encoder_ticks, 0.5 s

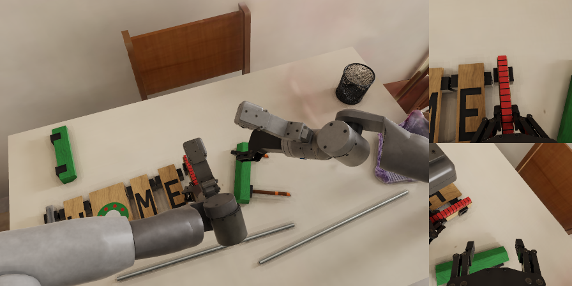R joints 84 71 -103 -115 60 26 0, 486 -172 170, 63 44 -64, 74 -58 33, 61. L joints -79 4 112 -89 -130 -16 74, 466 -54 51, 67 2 -75, 3 -100 0, 17. Camera 121 20 811, 50 -18 -85, -33 -94 0
3004,2857,877,738,2730,2345,2049,61,1150,2092,3318,1039,574,1871,2885,17

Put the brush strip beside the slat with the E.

3004,2857,877,738,2730,2345,2049,61,1162,2086,3328,1056,581,1866,2873,0
